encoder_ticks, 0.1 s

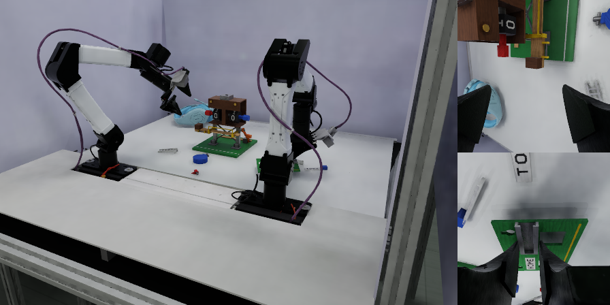R joints 1 91 54 -48 0 66, 265 -263 42, 9 1 -100, -90 -43 -9, 24. L joints -20 60 51 -33 27 71, 276 157 193, 47 -65 -60, -80 -2 -60, 89. Camera -878 -591 513, 84 41 -36, 44 -90 0
2064,3081,2666,1503,2043,2801,24,1825,2728,2628,1667,2359,2857,89

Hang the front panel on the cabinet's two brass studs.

2116,2885,2582,1560,2036,2930,8,1825,2728,2628,1667,2359,2857,90
